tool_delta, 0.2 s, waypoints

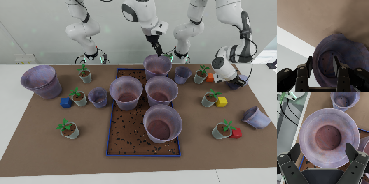R 127 538 705, 31 93 17, 33 6 -94, 88. L 721 727 604, 77 63 8, -41 39 82, 44. Camera 802, 2 81 58, 100 -2 0

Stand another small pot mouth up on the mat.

R500500500500500500500 L501493504500499500499
